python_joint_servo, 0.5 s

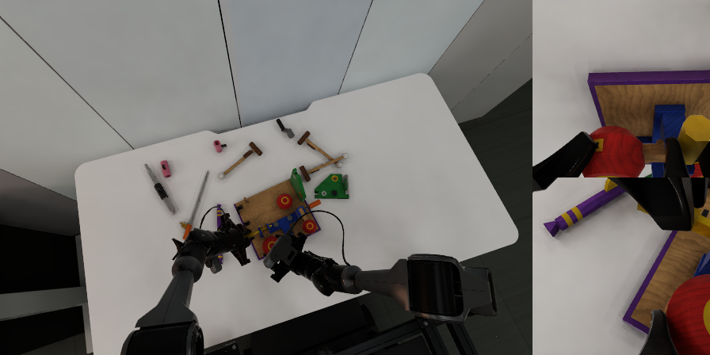R joints 60 132 -57 50 -25 -25, 247 76 58, 56 40 -72, 59 -81 1, 58. L joints -19 114 -50 -52 36 -67, 300 137 73, 4 -49 -87, 99 12 -2, 14. Camera 197 119 916, 29 -10 -95, -33 -94 0
right.servo_j([1.050, 2.298, -0.994, 0.874, -0.437, -0.435])
right.gripper.move(0.058)
left.servo_j([-0.332, 1.994, -0.880, -0.912, 0.628, -1.161])
left.gripper.move(0.014)

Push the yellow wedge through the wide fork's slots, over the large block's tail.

right.servo_j([1.048, 2.298, -0.994, 0.874, -0.437, -0.427])
right.gripper.move(0.016)
left.servo_j([-0.376, 2.005, -0.901, -0.923, 0.611, -1.195])
left.gripper.move(0.000)
